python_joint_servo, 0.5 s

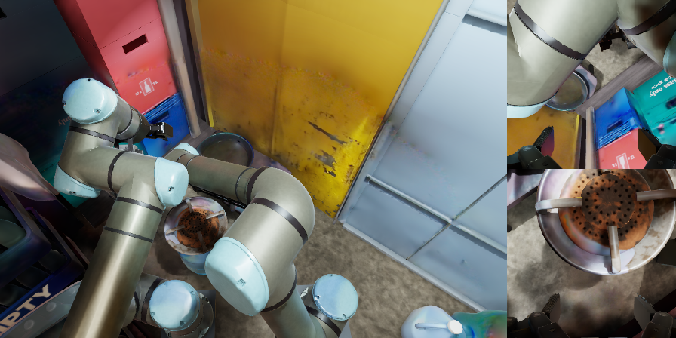R joints 141 -67 95 -116 -94 -53, 288 333 419, 2 -8 -100, -97 -25 0, 80. L joints 72 -127 111 -103 -82 -15, 375 266 740, 49 -1 -87, 0 100 -1, 88. Camera -164 16 1366, 56 -3 -83, -5 -100 0
right.servo_j([2.462, -1.168, 1.654, -2.023, -1.641, -0.920])
right.gripper.move(0.080)
left.servo_j([1.264, -2.210, 1.942, -1.805, -1.436, -0.268])
left.gripper.move(0.088)

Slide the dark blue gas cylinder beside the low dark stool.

right.servo_j([2.479, -1.305, 1.874, -2.165, -1.670, -1.355])
